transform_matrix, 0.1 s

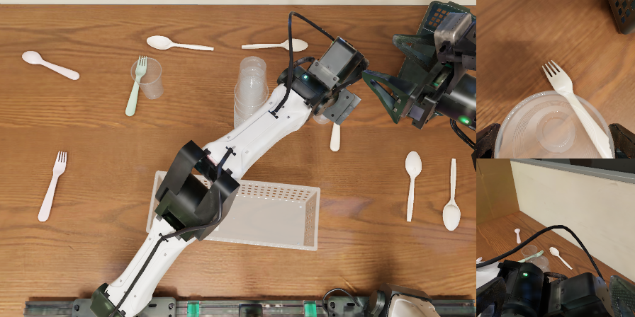R 337 -170 419, 63 76 -19, 77 -64 -2, 72. L 447 -175 113, 43 -40 -81, -69 -72 0, 72. Camera 25 35 904, 33 -1 -94, 0 -100 1
right matrix: 0.133 0.767 0.628 0.337 0.130 -0.642 0.756 -0.170 0.983 -0.018 -0.185 0.419; gripper: 0.072
left matrix: 0.583 -0.691 0.427 0.447 -0.561 -0.723 -0.404 -0.175 0.588 -0.003 -0.809 0.113; gripper: 0.072

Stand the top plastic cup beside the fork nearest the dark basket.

right matrix: 0.132 0.767 0.628 0.337 0.131 -0.642 0.756 -0.170 0.983 -0.017 -0.185 0.419; gripper: 0.071
left matrix: 0.576 -0.690 0.438 0.442 -0.563 -0.723 -0.401 -0.174 0.593 -0.016 -0.805 0.109; gripper: 0.071
